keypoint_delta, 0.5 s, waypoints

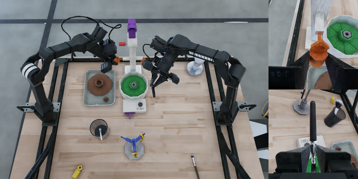R 83 822 403, -48 66 -58, -88 -42 24, 12. L -107 890 582, 63 77 3, 4 0 -100, 28. Camera 1020, -1 91 42, 100 1 0

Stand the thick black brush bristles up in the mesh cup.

R500500500490495503511505497 L505512500511489528513489473
